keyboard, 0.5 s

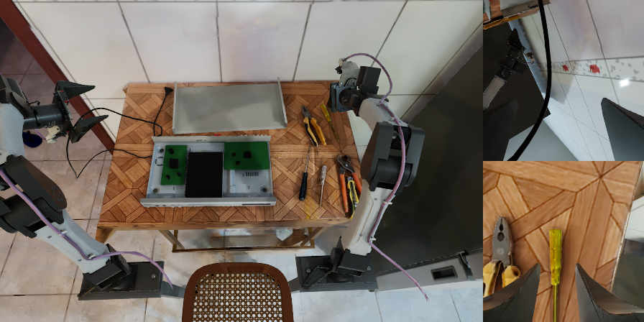R 350 778 663, -18 63 75, 97 -1 24, 36. L -393 594 495, 65 50 58, -45 -36 82, 87. Camera 856, 1 88 47, 100 -1 0

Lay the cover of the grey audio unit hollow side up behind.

R> x1 L> a6 r4 w3 i5 q3 j5
